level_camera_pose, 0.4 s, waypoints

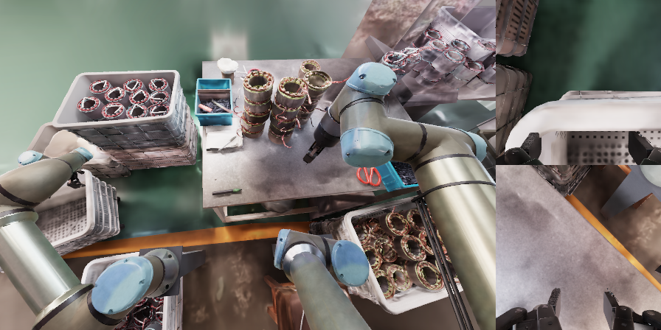R 253 512 287, 1 100 1, -65 1 -76, 48. L -986 1043 365, -3 100 2, 39 3 -92, 87. Camera 1496, 5 90 43, 100 -5 0
R563628322501600501435501424048 L254761341497600502539503408087

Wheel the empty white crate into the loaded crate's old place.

R563628322501600500435501424049 L261760343499600501536501407088
